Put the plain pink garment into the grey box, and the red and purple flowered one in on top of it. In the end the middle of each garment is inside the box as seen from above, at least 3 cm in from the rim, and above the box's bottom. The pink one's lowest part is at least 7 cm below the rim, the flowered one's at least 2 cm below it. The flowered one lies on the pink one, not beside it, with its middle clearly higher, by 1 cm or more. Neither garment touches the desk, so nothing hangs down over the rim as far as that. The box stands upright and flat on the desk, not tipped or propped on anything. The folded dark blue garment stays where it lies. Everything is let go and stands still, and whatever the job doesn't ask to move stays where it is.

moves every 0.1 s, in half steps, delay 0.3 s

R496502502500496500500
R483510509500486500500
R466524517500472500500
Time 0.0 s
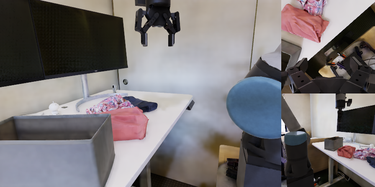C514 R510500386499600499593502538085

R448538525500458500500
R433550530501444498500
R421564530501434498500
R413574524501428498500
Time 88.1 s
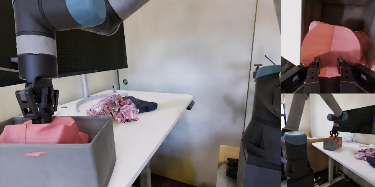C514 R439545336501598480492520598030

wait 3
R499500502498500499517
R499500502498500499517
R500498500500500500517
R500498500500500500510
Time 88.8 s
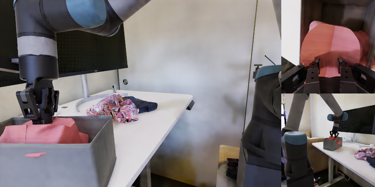C514 R439545336501598479492521598030

hold
hold
hold
hold
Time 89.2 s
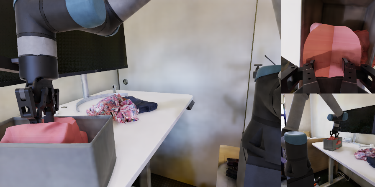C514 R438545336502598479492521597047

hold
hold
hold
R500498500500500500521
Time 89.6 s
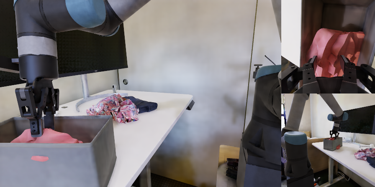C514 R438545336502598479492521597047

R500498500500500500521
R500492500504500500520
R500488500509500501507
R499478502513500501500
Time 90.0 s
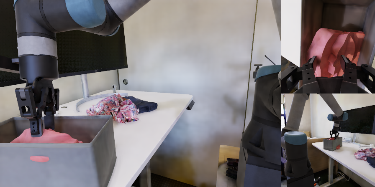C514 R438545336502598479492521597061

R499470502513500501500
R499468502511500502500
R500468500511500502517
R499466502511500502517
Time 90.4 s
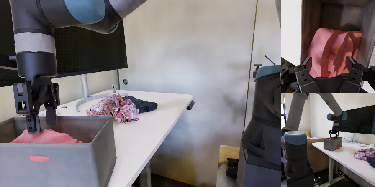C514 R439542336502599485492515599068

R497462501511500502516
R497462501511500502500
R498474499506500501500
R500474500506500501500
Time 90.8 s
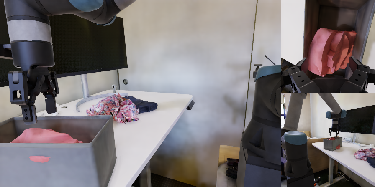C514 R439536337501600492493508599085

R500472500506500501500
R500462500509500501500
R500462500509498501500
R500472500
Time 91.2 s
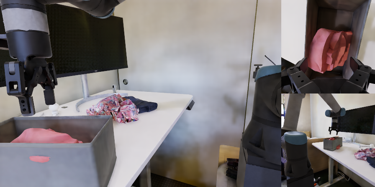C514 R439532337501600496493504600085

R498486499
R498496499
hold
hold
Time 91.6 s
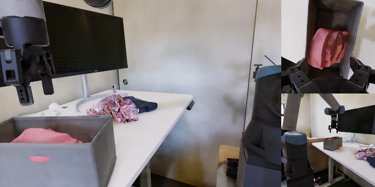C514 R439527337501600500492500600085

hold
R497500517500506500500
R489508565500518500500
R480518637500534500500
R482530709500550500500
R497538760500562500500
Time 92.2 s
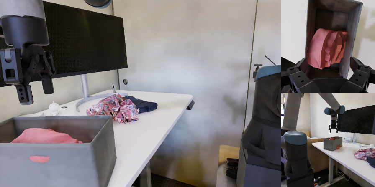C514 R438527340500600500496500600085

R522546796500570500500
R524532697500546500500
R542534701500548500500
R566536715500554500500
